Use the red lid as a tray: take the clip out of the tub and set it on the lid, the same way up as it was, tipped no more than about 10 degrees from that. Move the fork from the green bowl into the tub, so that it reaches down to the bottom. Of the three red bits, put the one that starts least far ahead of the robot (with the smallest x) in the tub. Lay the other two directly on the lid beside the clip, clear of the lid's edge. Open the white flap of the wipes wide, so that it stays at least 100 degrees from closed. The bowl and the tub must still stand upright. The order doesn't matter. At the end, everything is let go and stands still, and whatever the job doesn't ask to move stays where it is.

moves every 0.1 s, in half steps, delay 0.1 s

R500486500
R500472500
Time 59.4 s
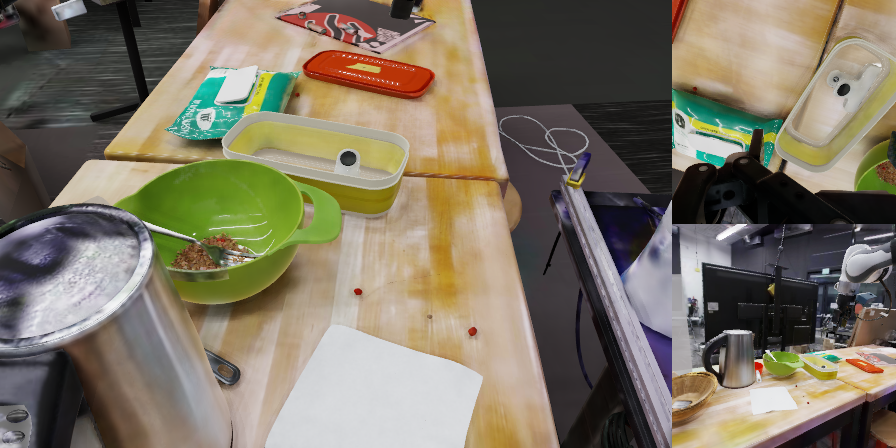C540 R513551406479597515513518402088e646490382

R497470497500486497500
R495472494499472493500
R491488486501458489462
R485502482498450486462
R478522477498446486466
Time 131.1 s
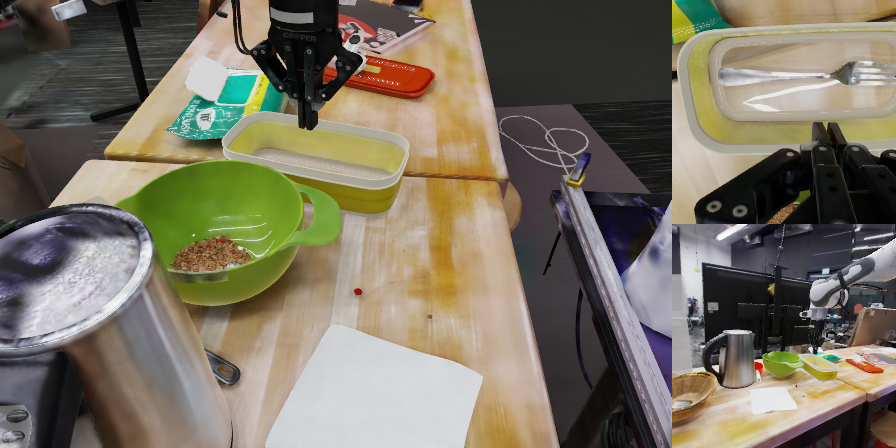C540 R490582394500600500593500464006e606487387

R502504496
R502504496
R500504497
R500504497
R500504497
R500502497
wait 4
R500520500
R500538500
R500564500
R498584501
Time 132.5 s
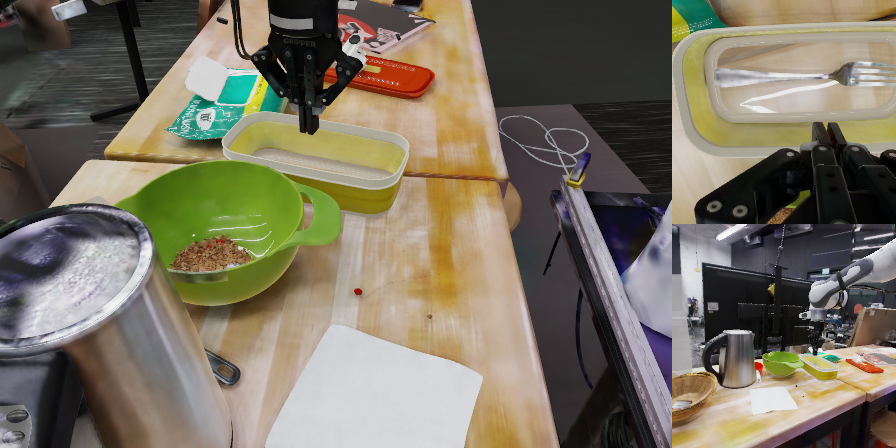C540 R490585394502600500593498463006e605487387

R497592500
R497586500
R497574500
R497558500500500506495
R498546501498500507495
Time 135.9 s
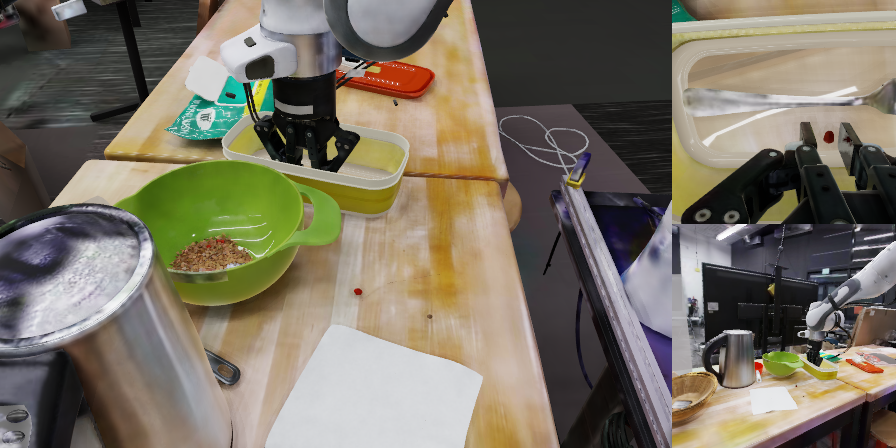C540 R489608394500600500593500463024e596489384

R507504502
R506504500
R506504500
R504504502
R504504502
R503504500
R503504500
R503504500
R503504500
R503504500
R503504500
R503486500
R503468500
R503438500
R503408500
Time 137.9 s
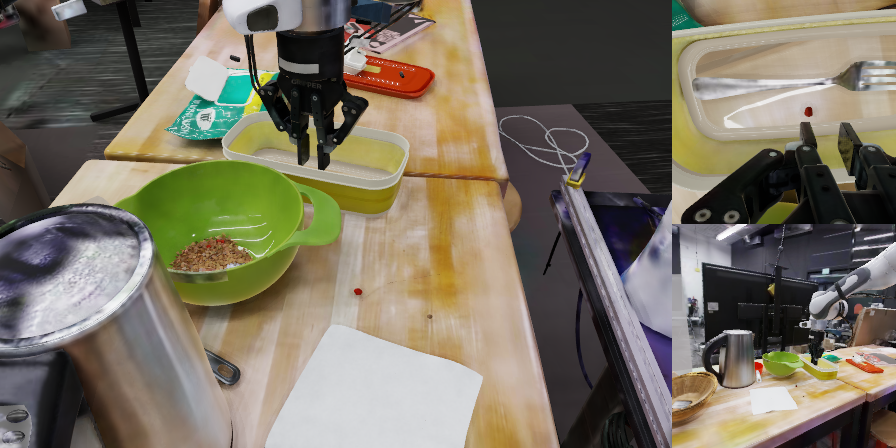C540 R491594392499600498590500457024e604487386

R518422453498554507500
R529436439498556507500
R537446427498556507500
R533456446500542506500
R533462443501542507500
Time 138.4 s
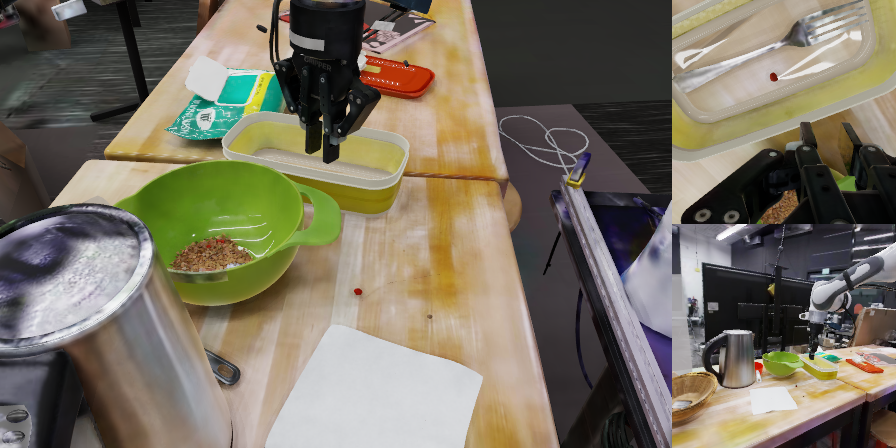C540 R494586382495600496575501433024e613486387

R532466439499546508500
R521470454499538508500
R522470445499540511500
R522470439498544513500
R515470453499536511500
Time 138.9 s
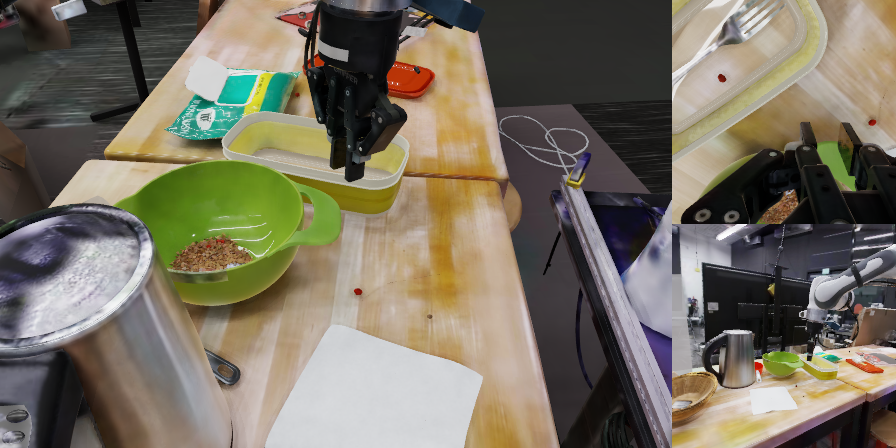C540 R501584370493600496556501417024e621486388

R518472443499540511500
R520474436498544513500
R511476451499536511500
R511484451498540513500
R510490453498546513500
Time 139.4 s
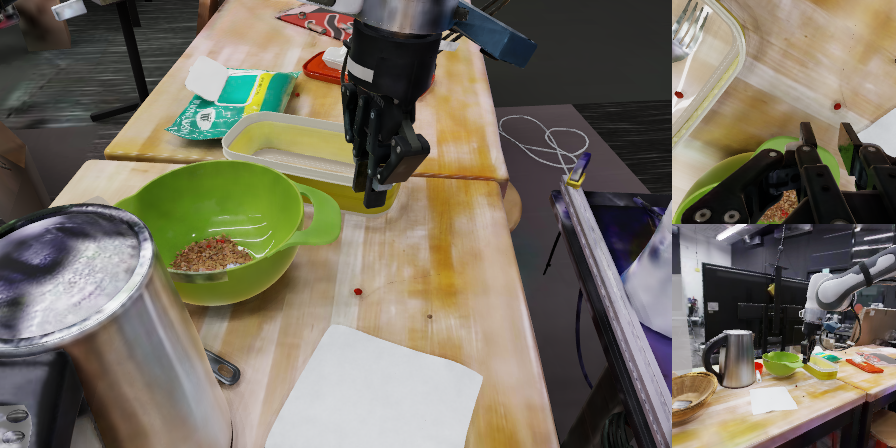C540 R507583358489599497537501407024e626486387

R505502454496552514500
R501512457496556514500
R492522472498554513500
R486524486498548513500
R481522493499540511500
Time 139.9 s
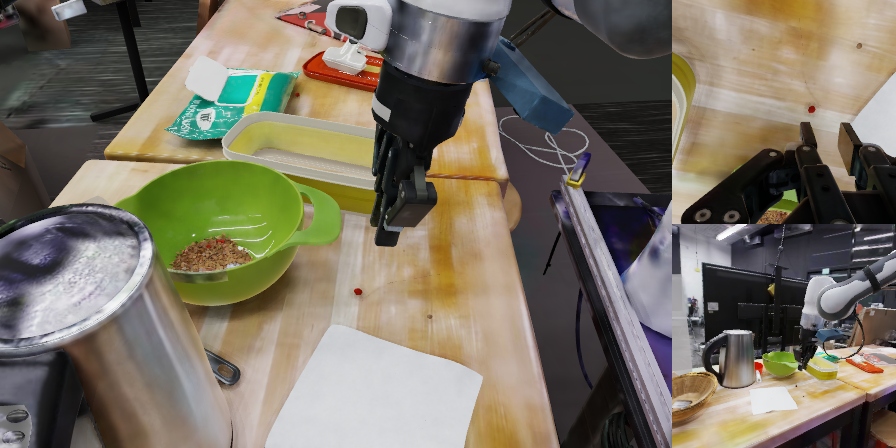C540 R510589350484599499509501400024e628486385

R476510497498530510500
R473506496498520507500
R472502498500512506500
R472502498500508506500
R472502495500506506500
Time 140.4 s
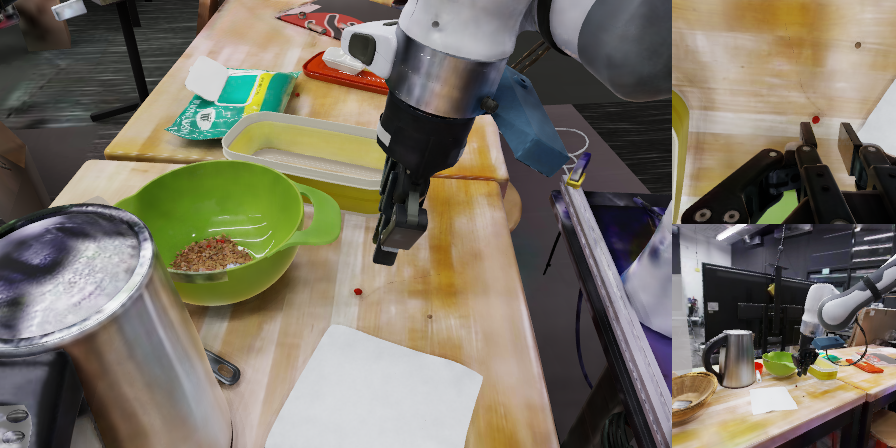C540 R510594350482598501496500400024e627486384

R472502495500506506500
R472502495501506504500
R472500495501506504500
R472494495501506504500
R475490495500506506500
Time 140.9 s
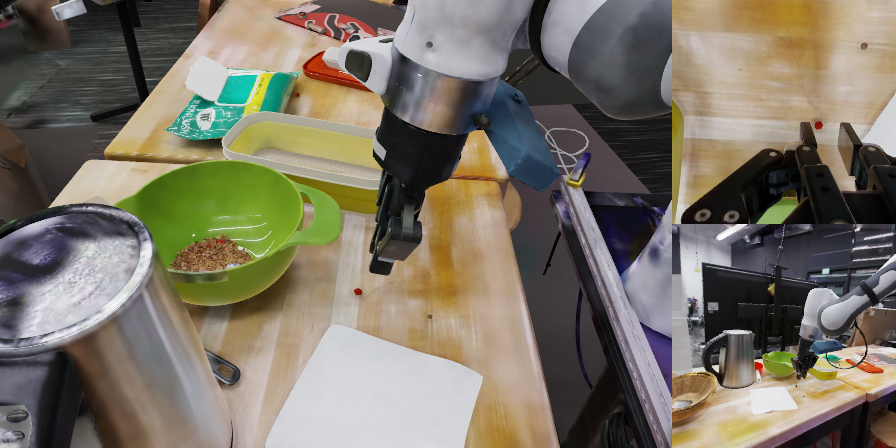C540 R509598350482598501496500400024e625486383

R475484495500506506500
R475482495500506506500
R478482495500506506500
R478482495500506506500
R478482495501506504500
R478482495501506504500
R478482495501506504500
R478482495501506504500
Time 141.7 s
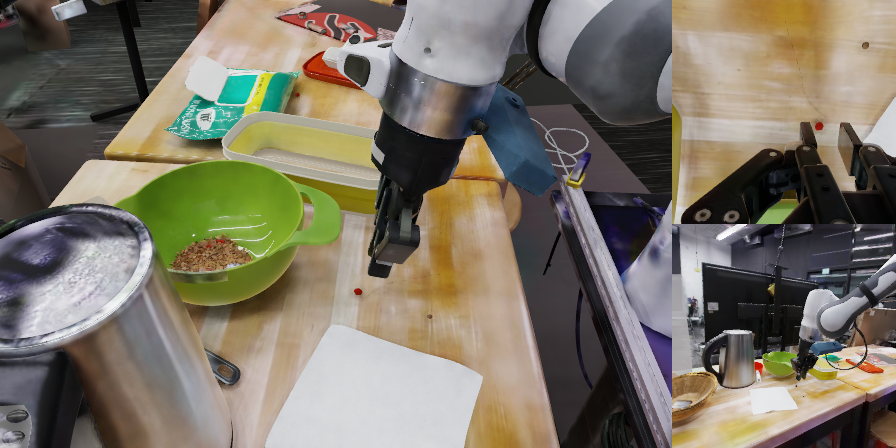C540 R509598350482598501495500400024e624486383

R478482495500504506500
R478482495
R478482495
R481484496
R481484496
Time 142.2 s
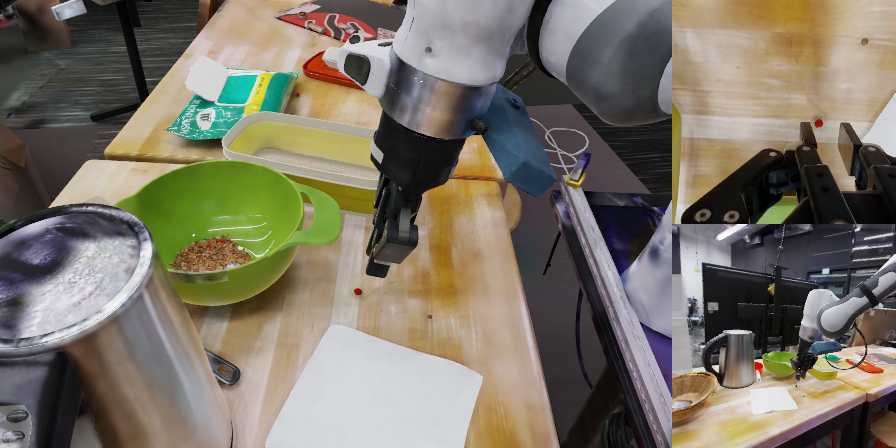C540 R508598350480598501495500400024e624486383

R481484496
R482484497
R482484497
R482484497
R482484497
R482484497
R483486496
R486488496
R490494498
R494498500
hold
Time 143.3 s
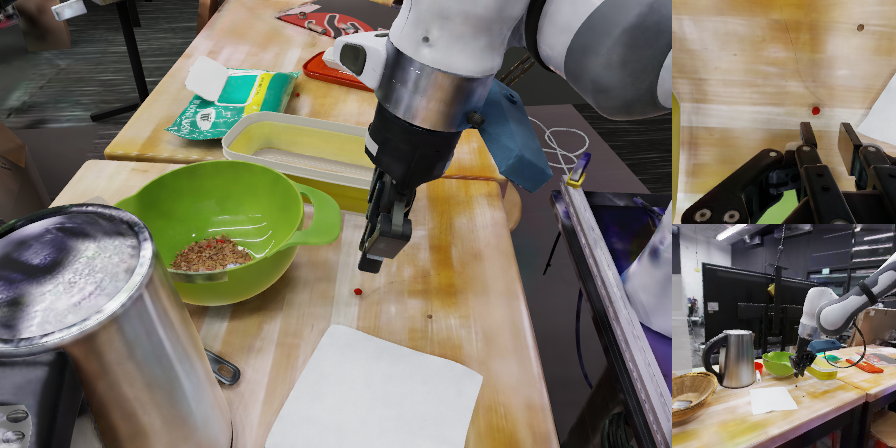C540 R506596349479598501494499400024e624486383

hold
R494514500
R493528498
R492542499
R489548499
R493542501
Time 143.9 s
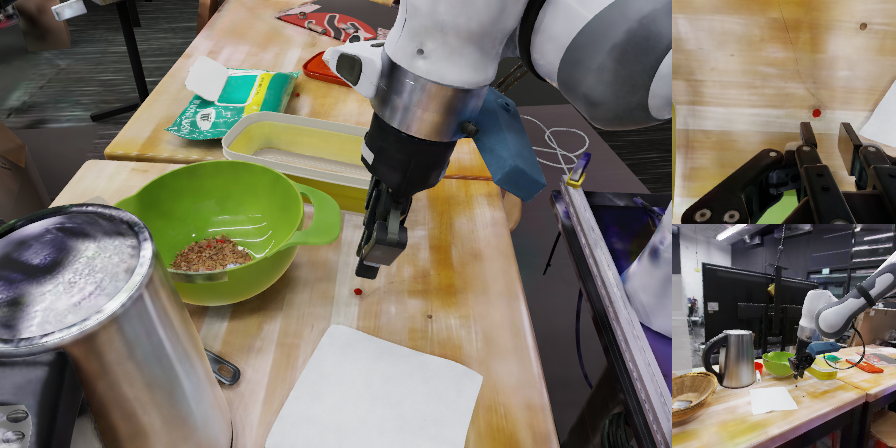C540 R506599349479598501494500400024e622486382

R496536501
R497530500
R498526501
R500520500
R501520502
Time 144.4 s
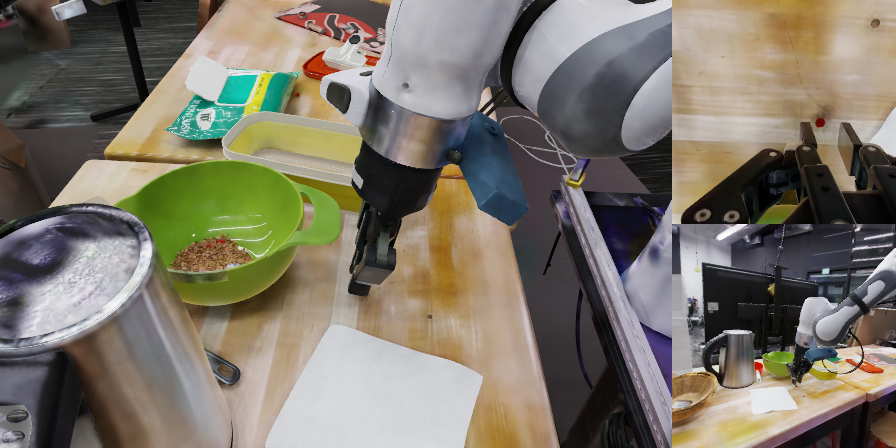C540 R504605349480598501494500400024e616486381

R501520502
R501520502
R501522502
R504518502
R504514502
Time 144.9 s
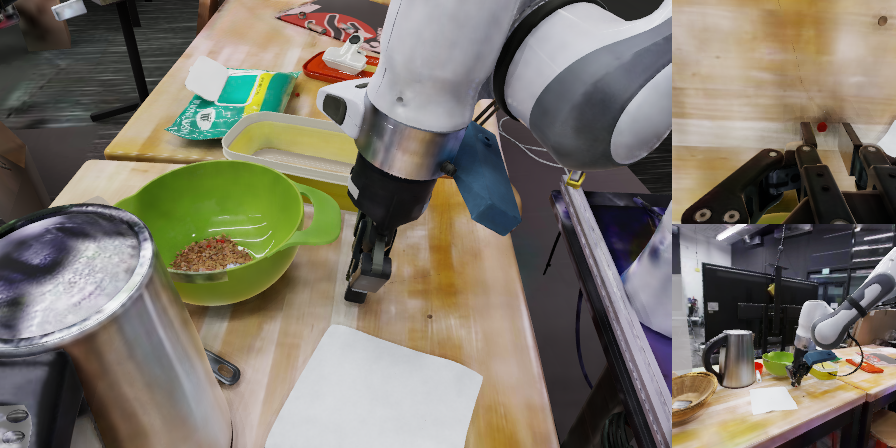C540 R503607349479598501494500400024e614486380

R507508502
R507506502
R507504502
R507504502
R507504502
R507504502
R507504502
R507504502
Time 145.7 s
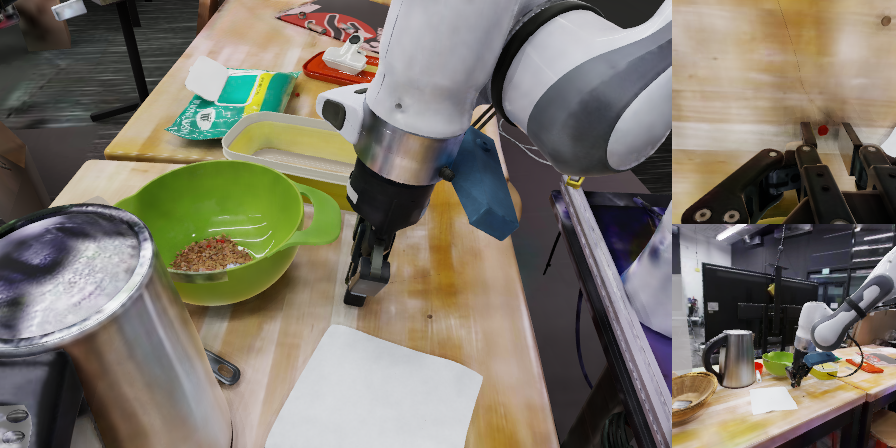C540 R503608349479598501494500400024e613486380

R507504502
R507504502
R507504502
R507504502
R507504502
